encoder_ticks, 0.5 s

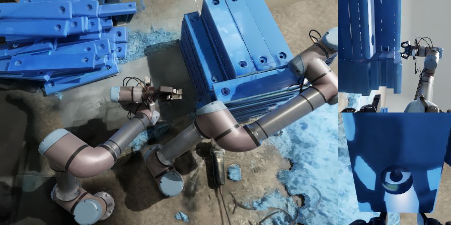R joints 14 -45 25 -94 -98 17, 302 -1030 391, -3 -43 -90, 100 -8 0, 46. L joints 41 -57 94 -216 -148 91, 377 -370 378, -30 -95 0, 0 0 100, 57. Camera 58 -217 1265, 27 -8 -96, -30 -95 0
2203,1535,2329,984,938,2244,46,2509,1397,3115,-415,366,3078,57

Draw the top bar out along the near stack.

2197,1509,2342,1071,958,2271,46,2509,1397,3115,-415,366,3078,56
